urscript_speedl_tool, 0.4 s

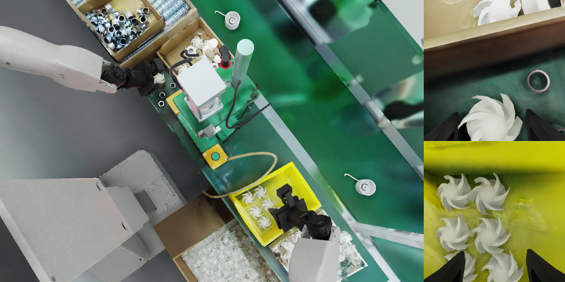R 214 1044 -106, -38 90 22, 84 24 48, 54. L -201 1097 348, 54 81 25, 42 0 -91, 59. Camera 1117, -1 99 11, 100 1 0

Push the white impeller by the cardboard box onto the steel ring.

speedl(in_tool([0.000, 0.000, 0.000, 0.00, 0.00, 0.00]), a=5) # right
rq_move(105) # right
speedl(in_tool([-0.004, -0.007, 0.002, 0.01, 0.00, -0.01]), a=5) # left
rq_move(66) # left
